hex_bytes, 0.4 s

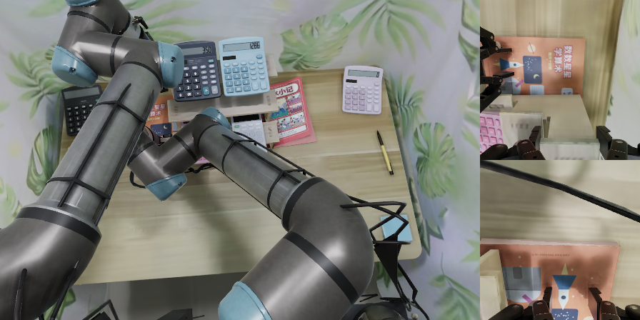R -250 894 345, -4 95 31, -99 0 -13, 44. L -201 751 474, 24 97 3, -13 0 99, 66. Camera 922, 0 95 31, 100 0 0

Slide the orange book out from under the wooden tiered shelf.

8008008008008008007F97EA7F77E780080B801B40
